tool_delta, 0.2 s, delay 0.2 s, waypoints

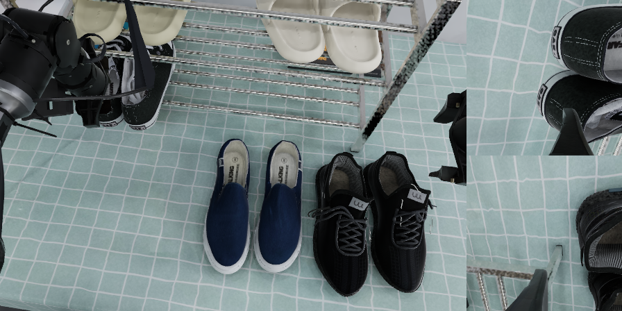R 350 494 276, 1 96 29, -18 29 -94, 89. L -235 493 381, -3 93 35, -10 -36 93, 49. Camera 690, 0 89 46, 100 0 0

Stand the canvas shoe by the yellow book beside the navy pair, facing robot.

R500500500501500500501 L519495512509503495501
